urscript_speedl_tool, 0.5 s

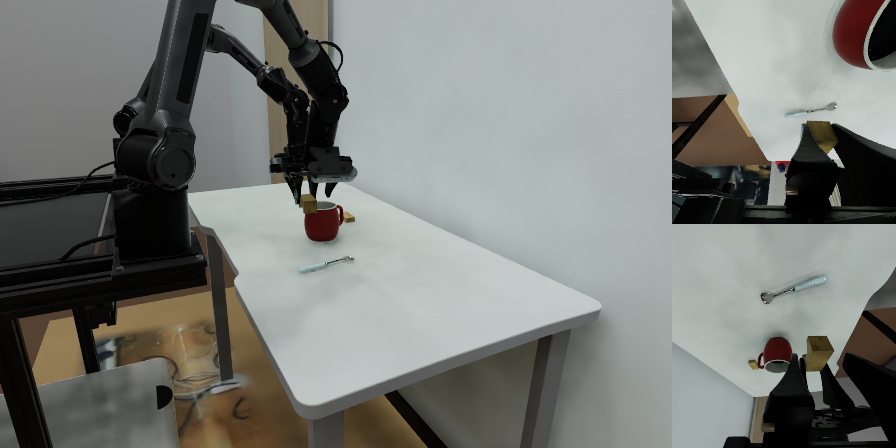R -49 225 887, -14 92 36, -96 -3 -29, 58. L -71 254 939, 10 94 -32, 95 1 32, 29. Camera 389, 0 32 95, 100 0 0

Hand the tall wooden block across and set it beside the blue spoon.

speedl(in_tool([0.000, 0.002, 0.038, 0.00, 0.00, 0.00]), a=5) # right
rq_move(209) # right
speedl(in_tool([0.000, 0.000, 0.000, 0.00, 0.00, 0.00]), a=5) # left
rq_move(219) # left
